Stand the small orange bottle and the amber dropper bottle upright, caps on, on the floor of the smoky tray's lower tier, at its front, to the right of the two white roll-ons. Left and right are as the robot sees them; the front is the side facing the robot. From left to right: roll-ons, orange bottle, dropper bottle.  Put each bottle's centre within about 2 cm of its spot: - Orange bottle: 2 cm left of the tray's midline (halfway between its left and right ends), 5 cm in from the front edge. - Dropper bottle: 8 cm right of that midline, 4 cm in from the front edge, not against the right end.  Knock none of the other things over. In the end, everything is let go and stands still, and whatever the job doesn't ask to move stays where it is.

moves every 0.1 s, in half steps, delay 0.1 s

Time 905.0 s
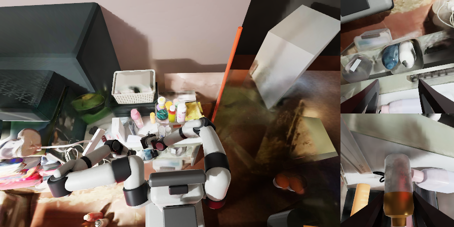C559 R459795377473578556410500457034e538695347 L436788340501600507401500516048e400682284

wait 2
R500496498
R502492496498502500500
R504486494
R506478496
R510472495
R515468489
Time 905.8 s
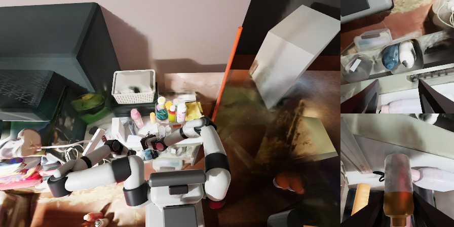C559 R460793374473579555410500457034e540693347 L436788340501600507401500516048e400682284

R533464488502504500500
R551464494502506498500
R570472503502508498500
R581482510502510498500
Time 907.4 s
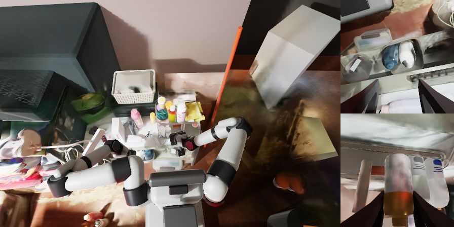C559 R508782378485579560403501475034e571675336 L436788340501600507401500516048e400682284

R549500514500506502500
R538502507
R522500506
R519500508500502500500e523508488
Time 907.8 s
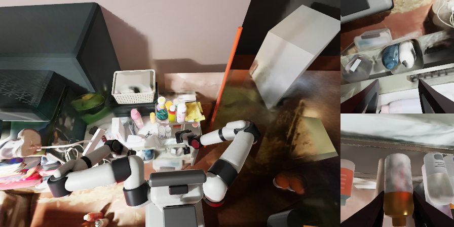C559 R517782380487579560403501478034e578675332 L436788340501600507401500516048e400682284

R519500510e525512488
R521502508
R518504501
R512502505
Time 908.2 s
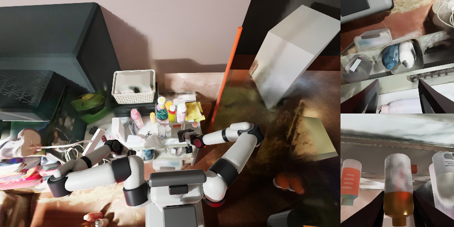C559 R520782382488579560402501479034e582676330 L436788340501600507401500516048e400682284

R512502505
R512500505500500502500e517508491
R512500505e517510491
R510500503
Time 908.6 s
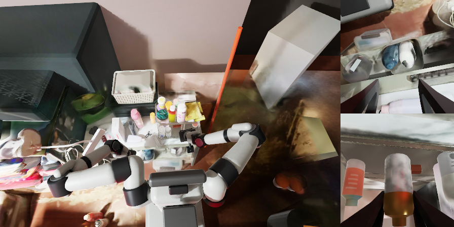C559 R523782383488579560402501479034e583677329 L436788340501600507401500516048e400682284

hold
hold
hold
hold
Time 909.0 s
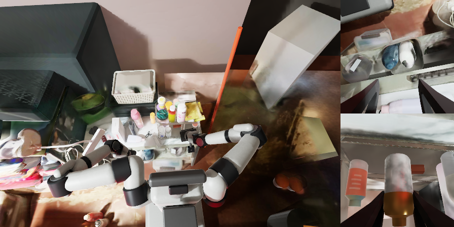C559 R524783383488579560402501480034e584677329 L436788340501600507401500516048e400682284

hold
hold
hold
R509504509500502500500
R521506516
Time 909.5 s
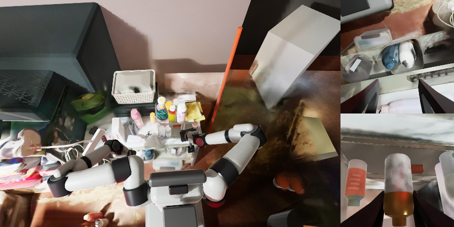C559 R524783383487579560402500479034e584677329 L436788340501600507401500516048e400682284

R538512531500506500500
R545514540502506500500
R530510528
R520516522
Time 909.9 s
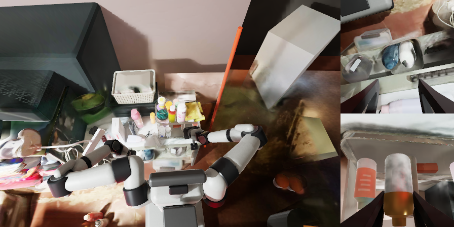C559 R530785389489578561402501481034e585678329 L436788340501600507401500516048e400682284

R512518525498502500500
R514516527
R501518516
R495522510
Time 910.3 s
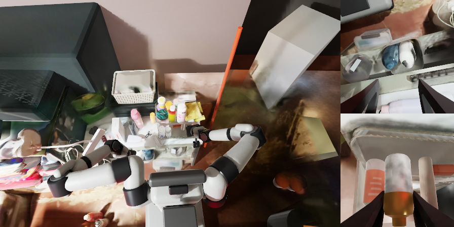C559 R534788394490579561402501483034e585681330 L436788340501600507401500516048e400682284

R497522508
R497516510
R495508510
R494506506
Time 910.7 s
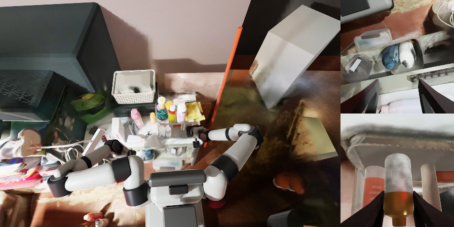C559 R535791395491579560401501483034e584683331 L436788340501600507401500516048e400682284

R494508504
R496510504
R496510506
R494508506
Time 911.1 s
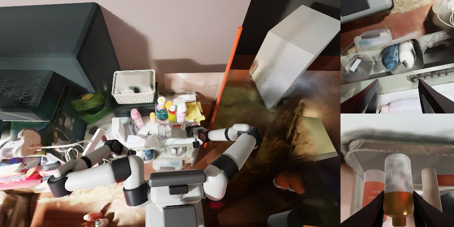C559 R535793395491580560402501483034e584685332 L436788340501600507401500516048e400682284

R494504506
R496504500
R496504498
R496504500
R496504500
R496504498
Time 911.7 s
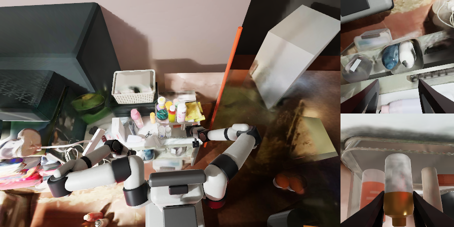C559 R534794396490579561401501483034e583686332 L436788340501600507401500516048e400682284

R498502496
hold
hold
R500502498500500500519
R500502498500500500519
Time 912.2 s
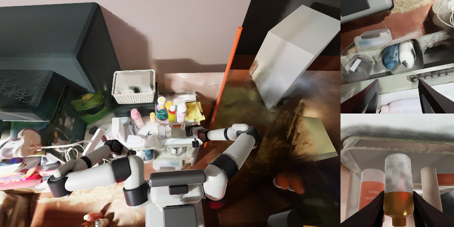C559 R534794396490579561401501483038e583686333 L436788340501600507401500516048e400682284

R500500500500500500514
R502496504
R502496504
R502496504
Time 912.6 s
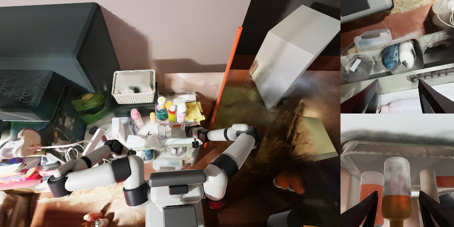C559 R534794395490579560402501483052e583686333 L436788340501600507401500516048e400682284

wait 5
R500496496 L505500510506500498500
R501494492 L510498523510502499500
R500494494 L510498521508502499500
R506496494 L514496523508504497500
R507496492 L516494529512504497500
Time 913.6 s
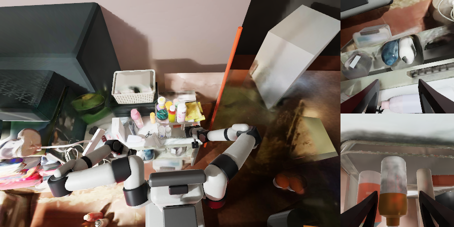C559 R533794394489579560402500482052e583685332 L436788342502599511401500517048e400683285

R507496490 L517494533512504497500
R507494490 L517494533512504497500
R509494493 L516496531512504497500
R509496493 L514496529512502497500
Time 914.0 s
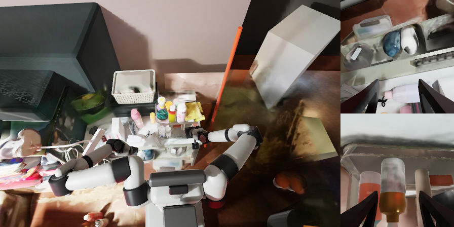C559 R533793392488579560402499482052e584684331 L439787349503598519402499520048e399685286

R509496491 L516494531512504495500
R509494489 L517494533512504495500
R509494489 L516494533512504497500e505500512
R511494493 L516496531510504497500e507500513
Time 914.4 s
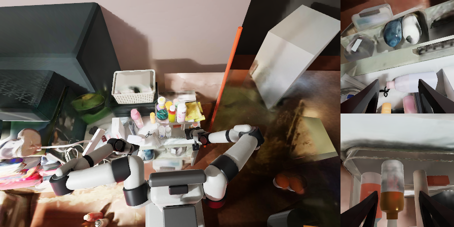C559 R533792390488579560402499482052e585683330 L441787353506596526402500522048e399686286

R509494491 L511490537512504497500
R511494489 L510484547516502497500
R511494487e517500485 L511492535512502497500
R513492487e519500483 L511494535512504497500
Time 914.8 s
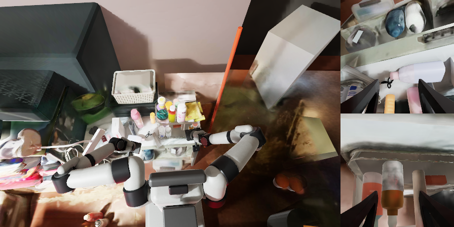C559 R534791388488579560402499481052e586682329 L444786359509594532403501524048e400686288

R513494485 L511494535512504497500
R511498481 L512498531512502497500
R511498481 L512496533512502497500
R511498489 L506498523508502499500
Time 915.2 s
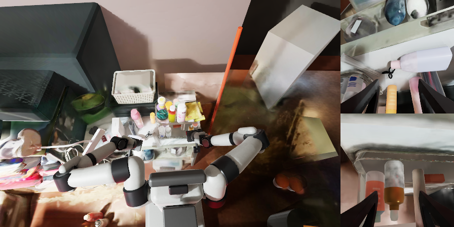C559 R534790384488579560402499482052e589682326 L446785365511591539404500526048e400688290

R515494491 L506496523508502499500
R519490487504500498500 L510496527510502497500
R524492480 L512494533512502495500
R523492482 L512496533510502495500
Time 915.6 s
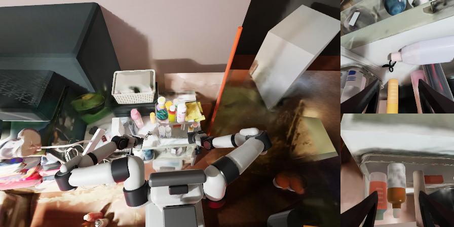C559 R537789381488579560402500481052e590680324 L448785369513589544404500528048e400690291

R519488483e524496472 L512496533510502497500
R519488483e527496468 L513494535512504497500e505506514
R517496487 L510496523508502497500e505502510
R521502482498500498500 L506494521508502499500
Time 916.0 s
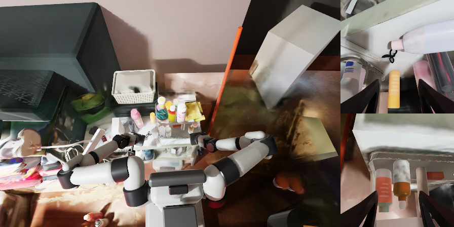C559 R540786379488577562402500481052e594679319 L450784374516586549405500530048e400693293

R522500478 L510494527508502497500
R528496476498498500500 L510494531510502497500
R527492482 L510496531510502497500
R525490484500496498500e521494465 L512496527510504497500
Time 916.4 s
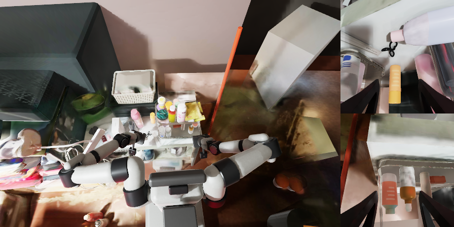C559 R545786375487578561402499481052e596677315 L452784379518582554405500532048e401695295

R526492480e523498464 L510496529510504497500
R527494482 L512496529510502495500
R519500483 L508496523506500496500
R519500481 L509498519506502496500
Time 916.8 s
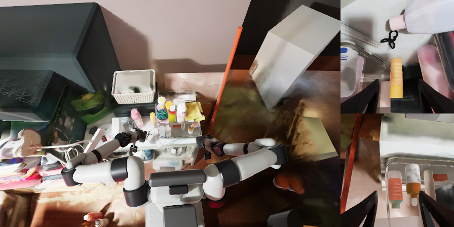C559 R549784372488578561402500480052e599676309 L454783384521579558406500534048e401697296

R519496481498496500500 L508496523508502497500
R527496482 L508498527508502497500
R527492488e515498465 L508496525506502496500
R525494488500498500500e515500467 L508496525508502497500
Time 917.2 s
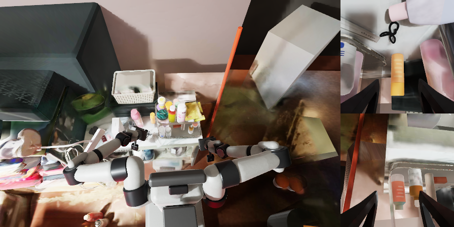C559 R552783369486579560403500477052e600674306 L455783387523576560406501535048e402699298

R523498486 L506496521508502499500
R522504480 L507498519506502498500
R519502483 L507496519
R515498487500498498500 L505496518506500496500
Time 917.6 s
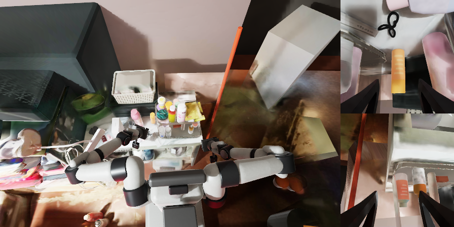C559 R556782367485579560403499477052e602674301 L456783391525574563407500537048e402701299

R511498491 L503496512
R509498493 L501498510
R511498493 L503498512504500498500
R511498493e508502481 L505496512
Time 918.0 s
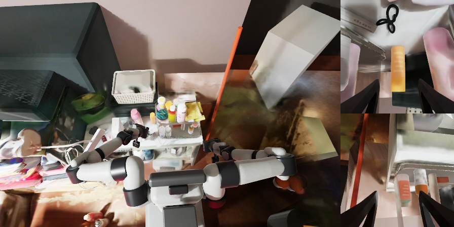C559 R558782366485578560403500476052e602673299 L457783392526572564407500537048e403703300

R511498493e510504481 L503498510
R511500491 L501498512504500498500
R513508483496498500500 L501498514
R511504487 L503498512
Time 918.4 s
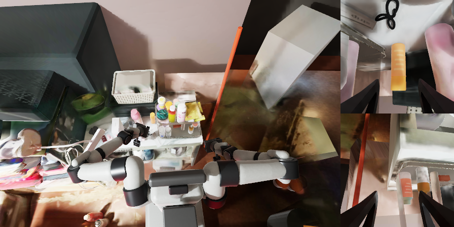C559 R560781365485578561403500476052e603673296 L458783394526571565407500537048e403704300

R511502491 L503496512504502498500
R515502491 L503496510
R513502491 L499498512
R513502491 L503498512504500498500
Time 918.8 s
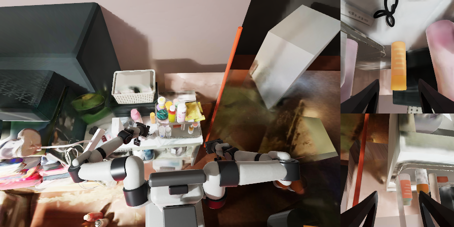C559 R561781364484578560403499475052e604672295 L458783396527570566407500538048e403705301

R513500491 L503496512
R512500495 L501498508
R508500497 L501496508
R506500496 L500496506
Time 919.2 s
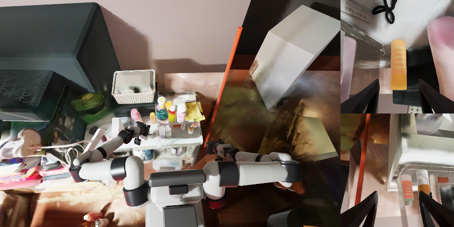C559 R562781363484578560403499475052e604672293 L459783397528569567408500538048e404706302

R506500498 L500498504
R504502498 L498498504
R502502498 L498498504
R504502498
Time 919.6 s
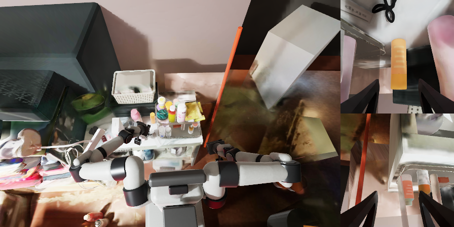C559 R563781363484578560403499475052e604672293 L459783397528569567408500538048e404706302

hold
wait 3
L505498510504502498500
L510498521506502498500
L514500525506502498500
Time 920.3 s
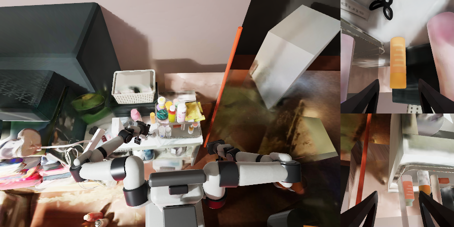C559 R563781362484579560403500475052e604672293 L459783399528568568408500539048e404707302

L518500525506504496500
L516500527506504496500
L512502523
L512502523504502498500
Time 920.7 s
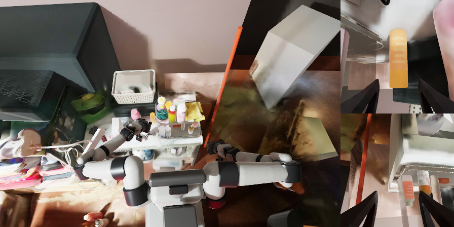C559 R563781362484579560403500475052e604672293 L462783405531564570409500540048e406711306

L514504523504504496500
L512506525e514504521
L512506521502502498500e514498523
L511498515
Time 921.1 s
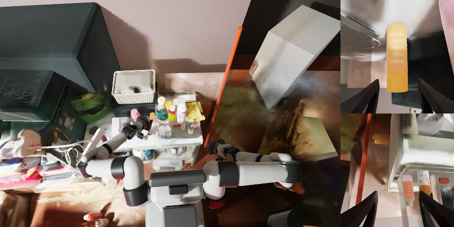C559 R563781362484579560403500475052e604672293 L463784409533562571409500542048e408713309

L511496515
L509506513
L509508513502502500500
L507506513
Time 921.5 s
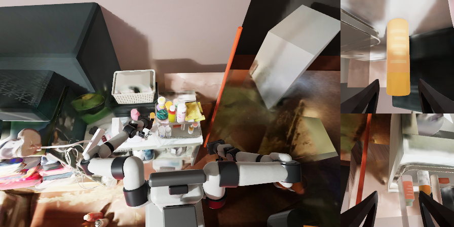C559 R563781362484579560403500475052e604672293 L465785412533561572409500542048e410714311

L505502512e511488517
L505504510e511486519
L507500509
L507500511
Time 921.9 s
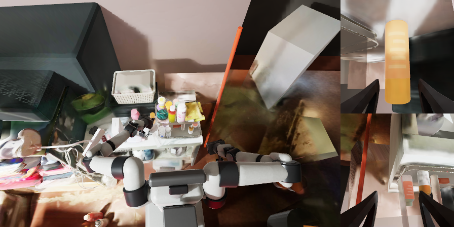C559 R563781362484579560403500475052e604672293 L465786414533561572410499543048e412713314

L506504506
L506504506
L505502508e511488515
L504502506e509484515
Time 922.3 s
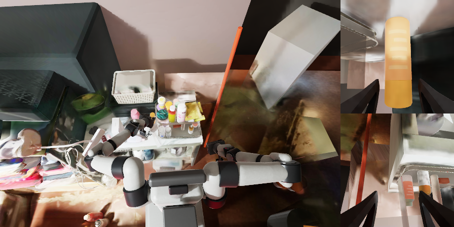C559 R563781362484579560403500475052e604672293 L466787416534561572410499543048e413714315

L504500506
L507500509
L508504507
L508506505
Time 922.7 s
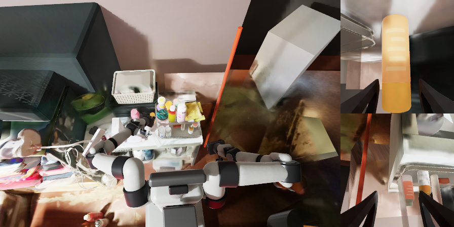C559 R563781362484579560403500475052e604672293 L467787417534561572410499543048e415713317

L504508504e511490513
L504504506e511486515
L504498502500500500495
L506494502500500498495
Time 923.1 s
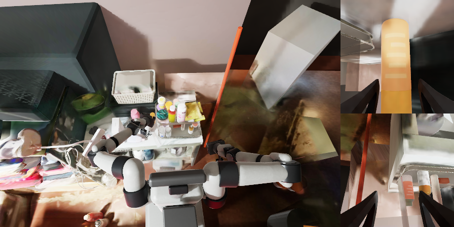C559 R563781362484579560403500475052e604672293 L467789418533561572410499543047e417712319

L502500498498500498490
L502502498498500500490
L502502498500500500490
L500500498500500500490
